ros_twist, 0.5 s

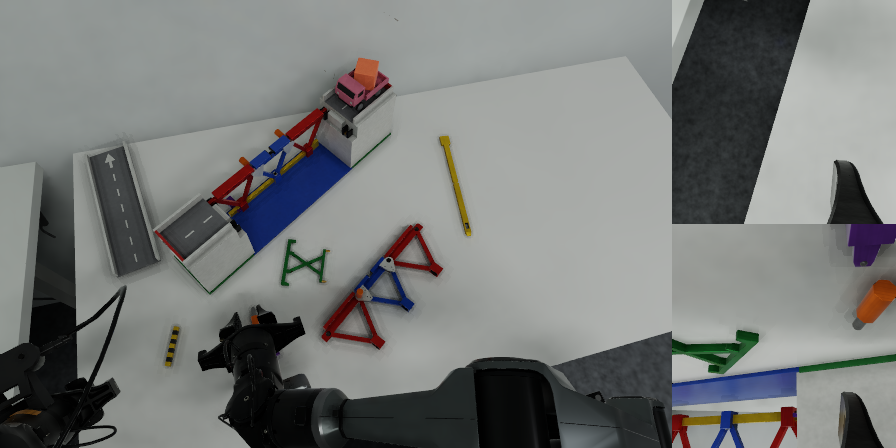R 290 138 60, 71 5 -70, -8 100 -1, 28. L 224 364 124, 39 11 -92, 27 -96 0, 37. Camera 98 54 740, 41 -11 -90, -26 -97 0

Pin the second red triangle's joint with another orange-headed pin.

right_twist: {linear: {x: 0.003, y: -0.002, z: -0.051}, angular: {x: 0.02, y: 0.00, z: -0.15}}
right_gripper: {position: 0.028}
left_twist: {linear: {x: 0.000, y: 0.000, z: 0.000}, angular: {x: 0.00, y: 0.00, z: 0.00}}
left_gripper: {position: 0.037}
